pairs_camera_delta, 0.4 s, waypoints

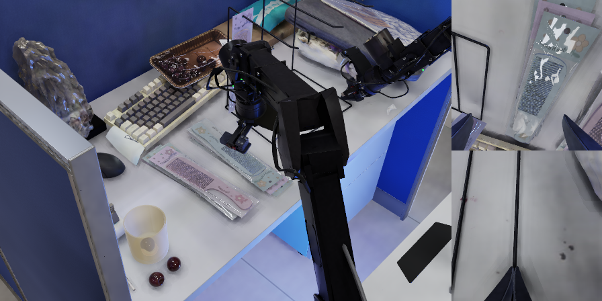R 308 -138 1338, -50 30 81, 75 -32 58, 4. L 56 -35 1114, 7 51 86, -53 75 -40, 87. Camera 843, 0 -72 -70

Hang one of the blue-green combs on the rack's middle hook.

R: grip=-4 | L: position x=+1 y=+26 z=-4 rotation rx=-11.6 ry=+3.3 rz=+18.0 grip=+1
